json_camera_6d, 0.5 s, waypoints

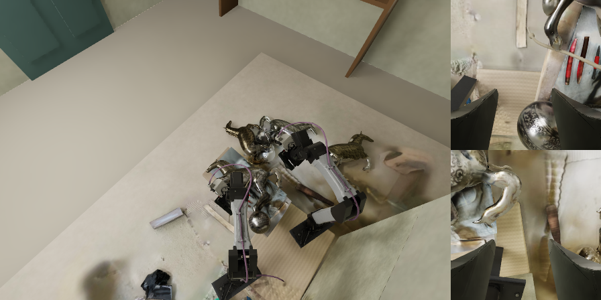R 325 61 1171, -25 13 96, 72 -63 28, 60. L 27 267 1128, -29 29 91, 58 -70 41, 60. Camera 1257, 0 -49 -87
{"right": {"position": [0.325, 0.061, 1.171], "rotation": [-0.642, -0.764, -0.063, 0.724, -0.632, 0.277], "gripper": 0.060}, "left": {"position": [0.027, 0.267, 1.128], "rotation": [-0.757, -0.652, -0.035, 0.584, -0.701, 0.409], "gripper": 0.060}}

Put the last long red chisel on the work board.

{"right": {"position": [0.325, 0.060, 1.171], "rotation": [-0.642, -0.765, -0.062, 0.725, -0.631, 0.275], "gripper": 0.060}, "left": {"position": [0.018, 0.285, 1.105], "rotation": [-0.761, -0.649, 0.000, 0.598, -0.701, 0.388], "gripper": 0.060}}
